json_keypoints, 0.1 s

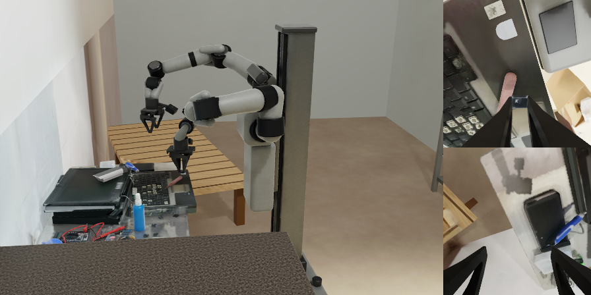R 428 -294 177, 0 0 -100, 42 91 0, 67. L 327 -53 75, -1 0 -100, -94 34 1, 16. Base. Camera 455 1825 855, -14 -93 -34, -99 15 0
{"right": {"points": [427.7, -293.8, 297.4, 409.5, -333.6, 177.4, 445.8, -254.3, 177.3]}, "left": {"points": [327.5, -53.0, 195.3, 309.7, -46.6, 75.4, 343.9, -58.9, 75.2]}, "base": [0.0, 0.0, 0.000]}

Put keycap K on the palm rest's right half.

{"right": {"points": [427.8, -293.8, 297.4, 409.4, -334.0, 177.4, 446.2, -253.9, 177.3]}, "left": {"points": [322.5, -71.4, 192.6, 306.4, -65.1, 72.7, 336.9, -76.6, 72.4]}, "base": [0.0, 0.0, -0.001]}
